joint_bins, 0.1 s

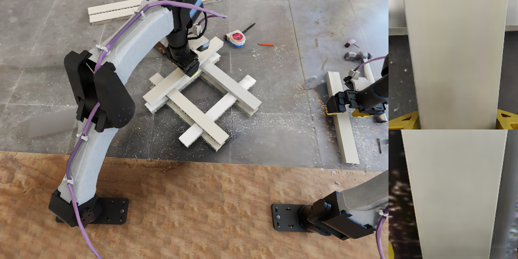R joints -28 121 84 -54 0 -25, 336 -491 21, -2 1 -100, -6 -100 -1, 79. L joints -28 150 147 -80 2 16, 464 59 76, 10 -9 -99, -69 -72 0, 40. Camera 61 7 573, 34 3 -94, 3 -100 -2

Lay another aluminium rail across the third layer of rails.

128 129 127 130 128 128 215 128 126 123 131 128 128 0
